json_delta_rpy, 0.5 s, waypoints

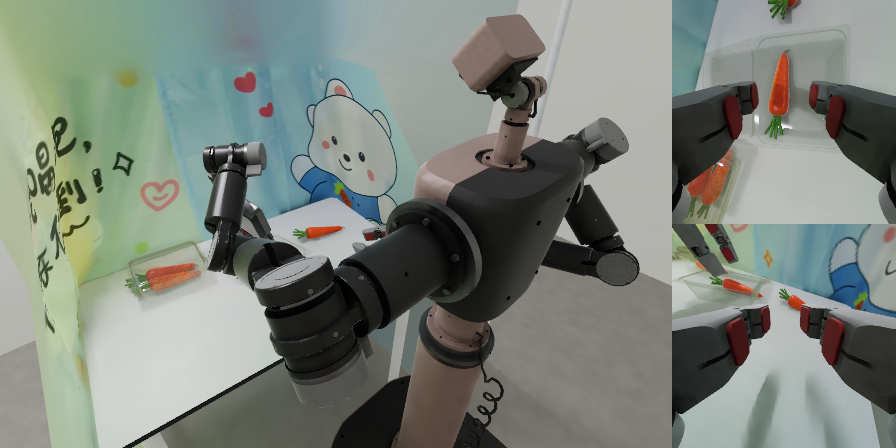R 413 -93 100, 90 24 -36, 31 -94 14, 51. L 588 164 93, 26 -33 -91, -96 -22 -19, 84. Camera -238 556 795, 63 -53 -56, -64 -77 0

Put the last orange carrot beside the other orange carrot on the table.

{"right": {"position": {"x": 0.0, "y": 0.0, "z": -0.2}, "rotation": {"roll": -0.1, "pitch": 0.0, "yaw": 0.0}, "grip": 0.47}, "left": {"position": {"x": 0.0, "y": 0.1, "z": -0.1}, "grip": 0.75}}
